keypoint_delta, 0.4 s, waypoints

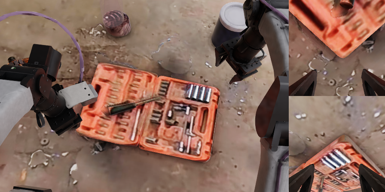R 236 681 430, -23 97 -4, 52 9 -85, 61. L -197 680 291, 15 98 13, 54 3 -84, 60. Camera 792, 0 89 46, 100 0 0

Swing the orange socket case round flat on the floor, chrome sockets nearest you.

R505526504501503478497493486 L491523489502498499508502493
